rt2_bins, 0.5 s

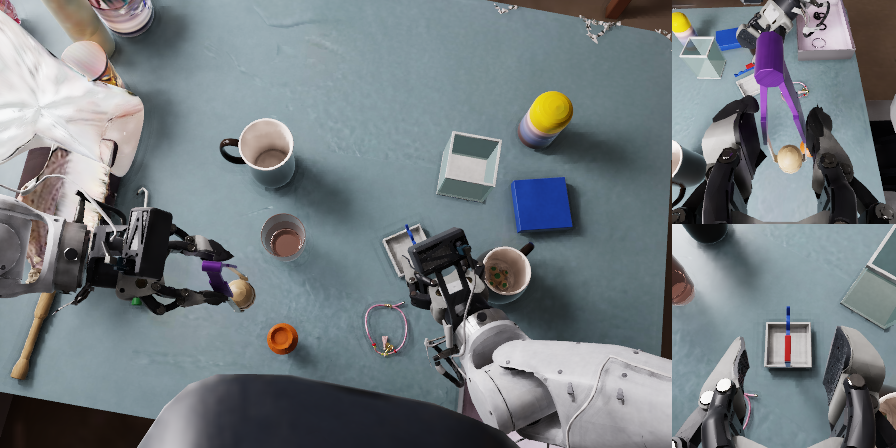R 389 -100 119, 70 47 -54, 56 -83 -1, 63. L 285 146 274, 8 -94 -33, -100 -7 -4, 35. Camera 189 -6 1039, 23 4 -97, 17 -99 0

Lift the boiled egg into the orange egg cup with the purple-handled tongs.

0 128 128 128 128 128 128 119 109 128 103 127 128 109 203
